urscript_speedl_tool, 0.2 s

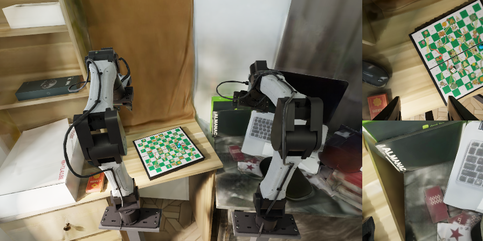R 264 490 786, -4 80 59, 98 15 -14, 98. L -230 421 697, 2 91 42, 100 -1 -2, 43. Camera 714, -2 57 82, 100 3 0

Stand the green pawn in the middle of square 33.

halt
